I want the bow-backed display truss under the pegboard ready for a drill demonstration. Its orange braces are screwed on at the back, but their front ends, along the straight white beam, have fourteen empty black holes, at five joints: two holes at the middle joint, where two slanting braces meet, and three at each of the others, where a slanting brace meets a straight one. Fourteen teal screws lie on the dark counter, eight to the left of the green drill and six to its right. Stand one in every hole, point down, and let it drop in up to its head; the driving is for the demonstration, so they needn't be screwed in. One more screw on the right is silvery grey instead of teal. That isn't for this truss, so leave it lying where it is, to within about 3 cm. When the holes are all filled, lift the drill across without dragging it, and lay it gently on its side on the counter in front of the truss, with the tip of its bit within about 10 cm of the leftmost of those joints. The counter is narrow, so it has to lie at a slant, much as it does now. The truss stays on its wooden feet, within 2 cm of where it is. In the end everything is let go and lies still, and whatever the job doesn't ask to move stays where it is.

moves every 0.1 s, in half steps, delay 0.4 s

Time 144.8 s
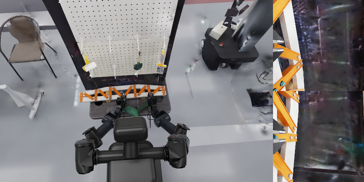C561 R527840435486522597599502513009e567780321 L469842432521522595598500479009e429783316

R500504502 L500500502500502500514
R500504504 L500500502500502500512
R500504502500500498514 L500492502494506502509
R500504502498500498512 L498486500488510503500e428488503
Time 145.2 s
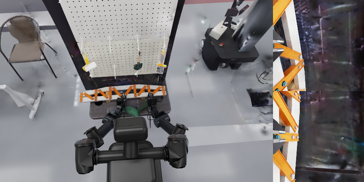C561 R528841435487521597599503513009e565780321 L470843432521522595598500479009e430782317

R502490500498500498508 L489478489475522508500e383472506
R502476500 L485476479465536516500
R519466481 L474472472463540517500
R535464462 L469482464460540521500
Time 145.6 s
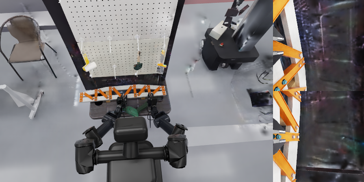C561 R528842435487522597599502513018e566780321 L470842432523526594597499476020e423780317

R556472440498502500500 L463496453462540527500
R566478424 L459502451464540529500
R579488411496500498500 L458516445464540531500
R587494406 L458520445468540534500
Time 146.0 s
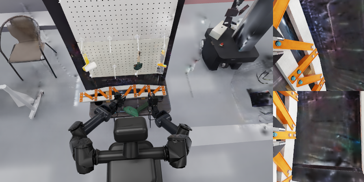C561 R532836432488522597599502512019e576778317 L467841424542557571587499450020e404771321

R587500406496502500500 L462528445471540536500
R587506406 L464534445471540538500
R576508417498502500500e546470443 L472536450473540542500
R569512427496502498500e534474450 L477536456477542544500
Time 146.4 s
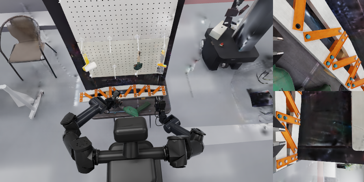C561 R548832415489523597599501511019e594772307 L459846411542582539568499427020e398761328

R548510449 L488530469483538539500e559490538
R532508468498502498500 L491526479487532535500e562496530
R515504483 L499518486490522525500
R511502491 L500510494495514516500
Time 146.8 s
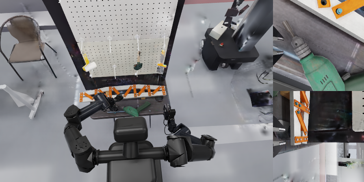C561 R564834398491525596600501509019e604765297 L452854399522597510544500410020e404755336

R504500498 L498504500497506508500
hold
hold
hold
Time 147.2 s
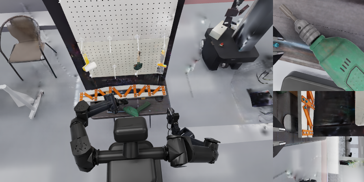C561 R569835394492526596600500509019e607763293 L451858396505600502528500404020e413753341

hold
L498510498
L498518498500498500500
L500522494
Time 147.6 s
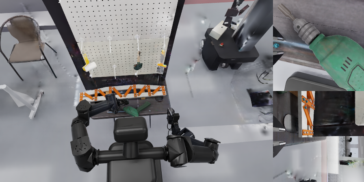C561 R569835394492526596600500509019e607763293 L451858396503600501527500404020e414753342

L502520496
L502516498
L502514500
L502510498
L502506498
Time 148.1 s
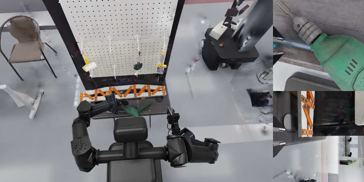C561 R569835394492526596600500509019e607763293 L451861396503600501528500404020e416755342

L500504498
hold
L502502496500500500481
L502502498500500500481
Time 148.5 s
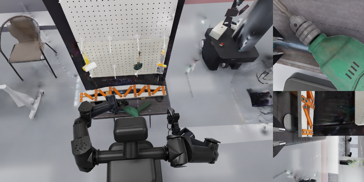C561 R569835394492526596600500509019e607763293 L451863396503600501528500404020e417756341

L502490500500494494490
L500476502503490488492
L499456514510478477492
L500442524514470467492
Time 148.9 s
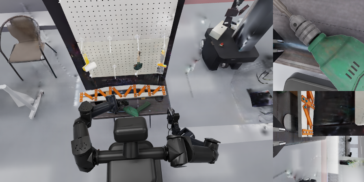C561 R569835394492526596600500509019e607763293 L451863396503600501528500404009e415756341

L500438534517464463492
L503442540521462463492
L507450547523462464492e452528446
L509456547525462464492e464536445
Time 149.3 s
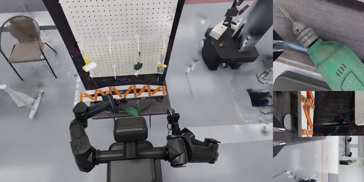C561 R569835394492526596600500509019e607763293 L453855398518598508540500409009e407755338

L511466547527462466492
L511472549528464468492
L513478549530462470492
L513486547530462472492
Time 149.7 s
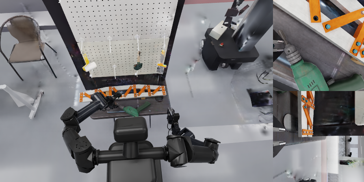C561 R569835394492526596600500509019e607763293 L455843409538587533564501423009e397759329

L517496541532464476492
L517502539534464478492
L516512531536464478492
L514518525537464481492
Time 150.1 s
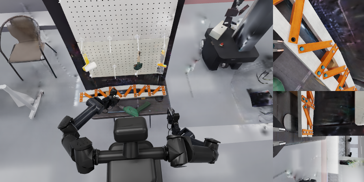C561 R569835394492526596600500509019e607763293 L458837421542566562582501443009e396767320

L513526513531468486492
L512528505527470490492
L506520502519478493492
L506518498510488497492
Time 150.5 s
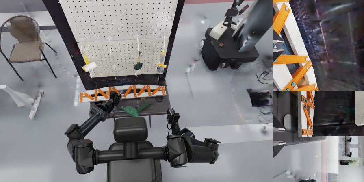C561 R569835394492526596600500509019e607763293 L460835430530538588595501467009e406777314

L498506502506494498492
L498504502
hold
hold
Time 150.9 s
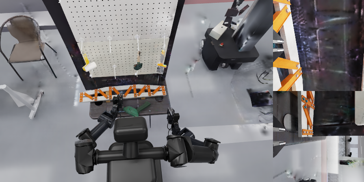C561 R569835394492526596600500509019e607763293 L461839431517522596598500482009e420783313

hold
hold
L500504500502500502492
L502510498506500502492
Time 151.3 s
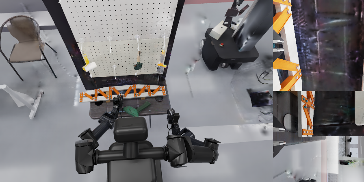C561 R569835394492526596600500509019e607763293 L461840431516522596599500483009e423783313

L502514500
L502516500
L500508502
L500504502
hold
L500500502
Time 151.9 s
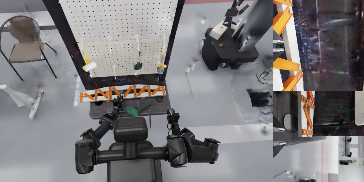C561 R569835394492526596600500509019e607763293 L461842431516519597599502483009e426784314

L500500502500500500514
L500500502500500500512
L500494502494496502509e472494502
L500490500488490503500e456494499
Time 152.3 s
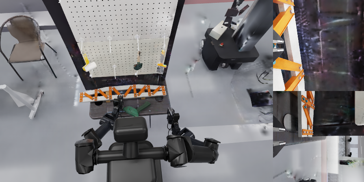C561 R569835394492526596600500509019e607763293 L461843431516519597599502483009e427783315

L509480491476482504500
L511480481464472501500
L524476472460468495540
L525482466458464493540
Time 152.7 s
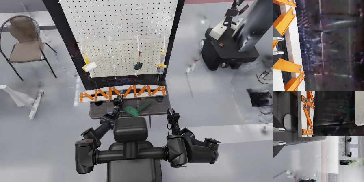C561 R569835394492526596600500509019e607763293 L461842431512524596599502487020e424783315

L535490460459464489540
L543494459461464485540
L543502453461462481540
L546508447460462477533
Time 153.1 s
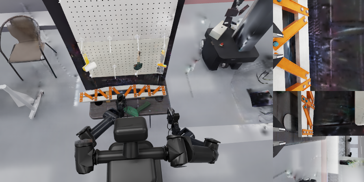C561 R569835394492526596600500509019e607763293 L463841425488553584599502513050e421782315

L544518443460462473518e547496511
L544520443462460473507e541494511
L538518451466462473500
L541518453468462468500
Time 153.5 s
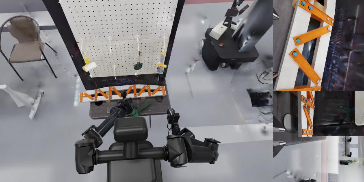C561 R569835394492526596600500509019e607763293 L471841415476577559592497540100e431782317

L533524454469458464500
L527524460473460464500
L518518473478464468500
L512516479480468471500
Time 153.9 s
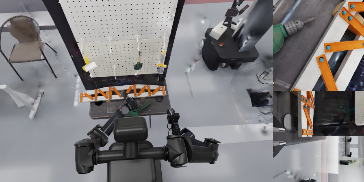C561 R569835394492526596600500509019e607763293 L479845404483594530575492566107e438782318

L507512486487478481500
L502508494493486487500
L502506496496494494500e486496505
L498504498e485496507
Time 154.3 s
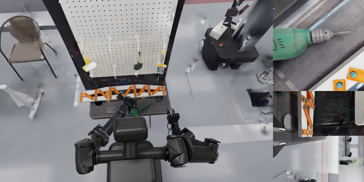C561 R569835394492526596600500509019e607763293 L484848397502599511552490585107e439782319

L494502502
hold
hold
hold
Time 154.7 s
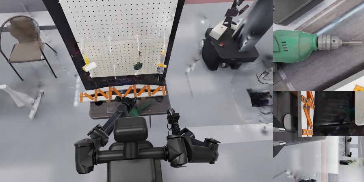C561 R569835394492526596600500509019e607763293 L485850396507599508546490588107e438782319

L498518500
L500534502
L504544500
L508546501e505486520
L506534500e498486522
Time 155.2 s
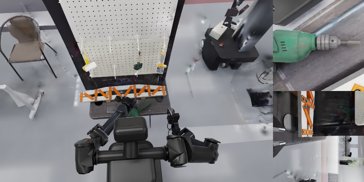C561 R569835394492526596600500509019e607763293 L484851397506599509546489588107e438781320

L494522504
L496510504502500502479
L500506500500500500479
L504502500500500500460e491492511
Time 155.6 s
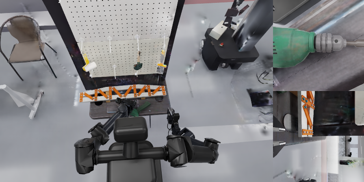C561 R569835394492526596600500509019e607763293 L486859397507599508546490588107e439780322

L504500498500500500460e487490515
L496498504502502502460
L496498502500502502460
L496482502500500500460
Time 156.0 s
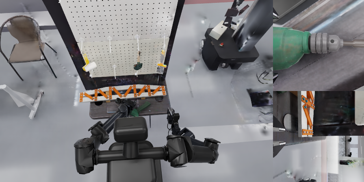C561 R569835394492526596600500509019e607763293 L486861397507599508545490589080e439778323

L500466502500500500460
L496460500
L496460498e455492507
L475474490e440492504
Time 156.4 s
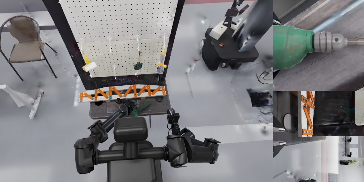C561 R569835394492526596600500509019e607763293 L484860397506600508546491588071e436778324

L455482491
L433488487
L423494480
L415498484
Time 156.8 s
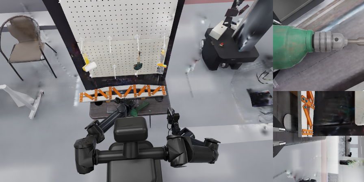C561 R569835394492526596600500509019e607763293 L481855395506600507546491588071e429778323

L413498490
L420502498
L430506503
L446512504
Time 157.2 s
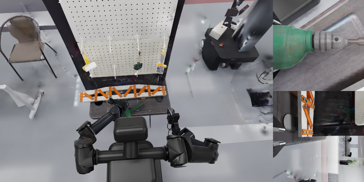C561 R569835394492526596600500509019e607763293 L465854392505600508546491588071e416778319

L456518505
L474514504
L485508507
L500500506
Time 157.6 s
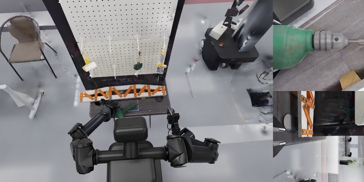C561 R569835394492526596600500509019e607763293 L449856392505600508547490588071e406776316

L506494506
L508492507
L508492507
L510492507
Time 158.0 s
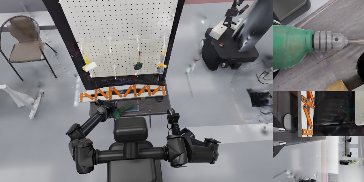C561 R569835394492526596600500509019e607763293 L444859392505600507546491588071e404776316

L510492507
L506496504
L504498500
hold
hold
